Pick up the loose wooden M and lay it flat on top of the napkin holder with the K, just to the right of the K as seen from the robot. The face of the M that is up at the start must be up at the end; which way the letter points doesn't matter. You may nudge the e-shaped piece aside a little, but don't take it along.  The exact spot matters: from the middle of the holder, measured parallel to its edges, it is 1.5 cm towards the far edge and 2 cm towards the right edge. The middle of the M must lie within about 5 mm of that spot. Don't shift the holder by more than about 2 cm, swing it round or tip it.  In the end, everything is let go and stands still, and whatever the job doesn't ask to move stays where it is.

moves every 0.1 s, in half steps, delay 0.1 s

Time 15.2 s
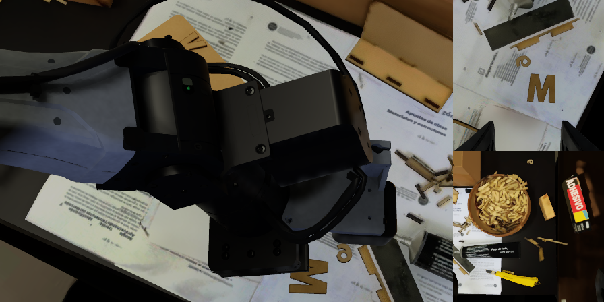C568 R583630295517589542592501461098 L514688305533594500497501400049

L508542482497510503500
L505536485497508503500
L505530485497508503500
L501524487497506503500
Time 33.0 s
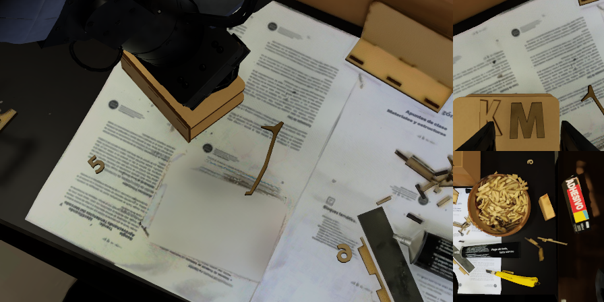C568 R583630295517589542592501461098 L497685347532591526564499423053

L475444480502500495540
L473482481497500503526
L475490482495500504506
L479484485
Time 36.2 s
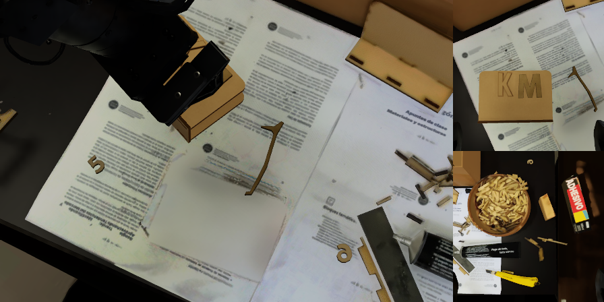C568 R583630295517589542592501461098 L490674343536589528564499423098

L503496501
L503496501
L503496501
L503496501
L503496501
L503496501
L503496501
L503496501
L503496501
L503496501
L503496501
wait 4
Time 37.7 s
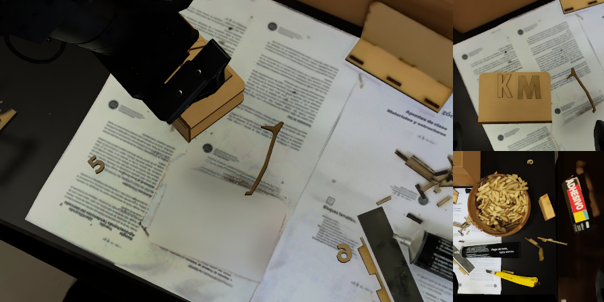C568 R583630295517589542592501461098 L491673343536589528564498423098

hold
hold
hold
hold
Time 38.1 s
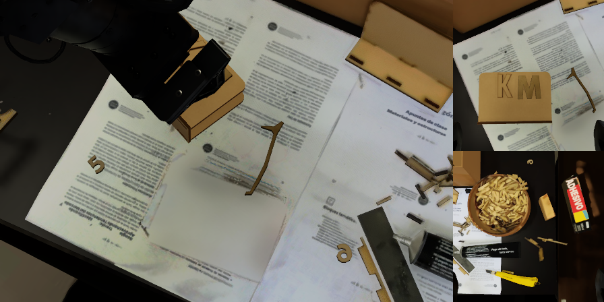C568 R583630295517589542592501461098 L491673343536589528564498423098

done
